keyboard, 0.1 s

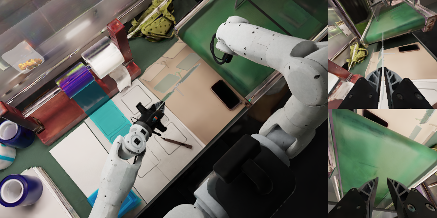R 286 884 551, 31 84 44, -88 8 47, 21. L -10 1007 330, 44 48 76, 70 35 -63, 3. Camera 1225, 0 96 29, 100 0 0

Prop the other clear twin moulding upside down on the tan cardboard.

L> d6 f20 w5 i3 e1 j3 x3
